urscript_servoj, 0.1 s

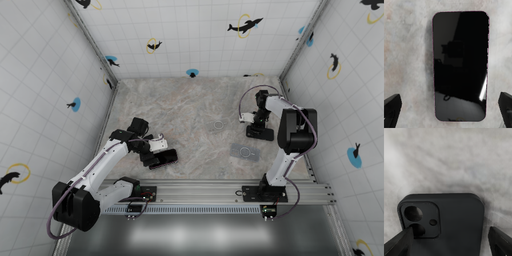R joints 0 111 74 -56 -3 -76, 338 -310 22, -3 3 -100, 97 -25 -4, 69. L joints -17 63 42 -58 15 57, 176 210 86, 11 -30 -95, -96 -27 -3, 92. Camera -120 2 852, 49 3 -87, 0 -100 -4
servoj([-0.0081, 1.9326, 1.2968, -0.9757, -0.0452, -1.3334]) # right
rq_move(65) # right
servoj([-0.2940, 1.0974, 0.7352, -1.0123, 0.2570, 1.0022]) # left
rq_move(3) # left

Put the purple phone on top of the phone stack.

servoj([-0.0268, 1.8775, 1.3422, -1.0608, -0.0950, -1.3641]) # right
rq_move(63) # right
servoj([-0.2950, 1.0118, 0.7980, -1.0838, 0.2380, 1.0078]) # left
rq_move(0) # left
